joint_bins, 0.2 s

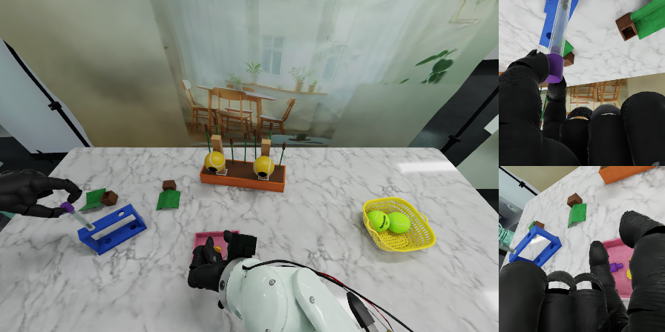R joints -97 -83 54 -114 128 -29 -57, 373 62 150, 90 -6 -44, 17 -87 46, 30, tips 2 -123 199, 0 -163 190, -10 -130 105, 7 -131 92, 23 -123 99. L joints 24 1 6 -92 11 -21 8, 422 400 200, -1 -49 -87, 100 1 -1, 13, tips -16 133 203, -26 159 188, -21 130 100, -12 126 85, 11 123 92. Camera 170 -11 611, 68 0 -74, 0 -100 0

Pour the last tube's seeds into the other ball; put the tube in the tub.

121 132 126 124 127 139 141 91 128 128 128 128 128 128 128 128 128 128 128 128 128 128 128 121 136 120 105 133 143 109 0 128 128 128 128 128 128 128 128 128 128 128 128 128 128 128
